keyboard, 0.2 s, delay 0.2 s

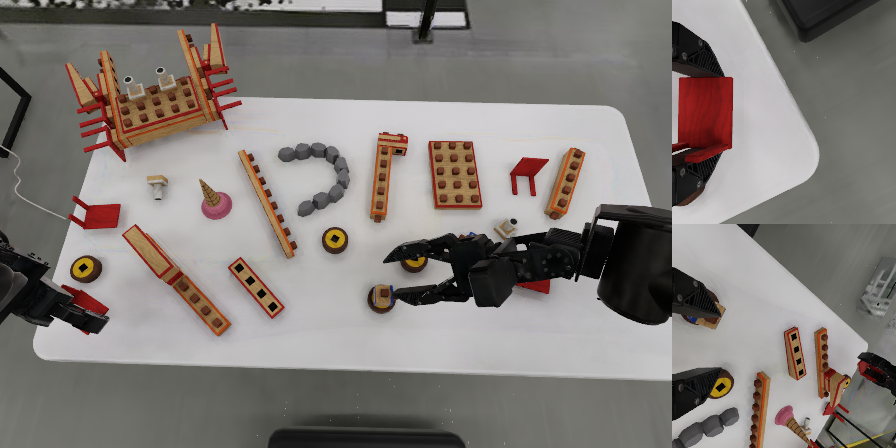R 98 636 175, -78 62 5, -27 -42 87, 51. L -433 695 124, 0 100 0, -86 0 51, 65. Camera 740, 0 92 39, 100 0 0

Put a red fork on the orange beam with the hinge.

R> a5 w6 i7 q5 l2 z7 L> d13 r7 w2 e8 x41
